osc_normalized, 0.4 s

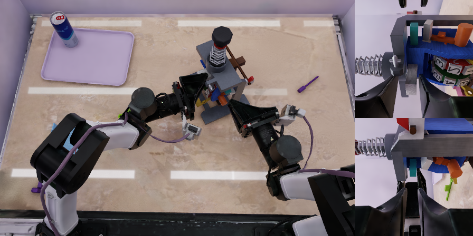R 342 -144 157, 92 39 1, 1 1 -100, 17. L 406 -60 166, 33 -94 3, 2 -3 -100, 30. Camera 1 -10 907, 37 3 -93, 2 -100 -2

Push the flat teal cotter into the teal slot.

[0.000, 0.000, 0.000, 0.000, 0.000, 0.000, 0.61, -0.033, 0.063, -0.013, 0.008, 0.010, 0.000, 0.32]
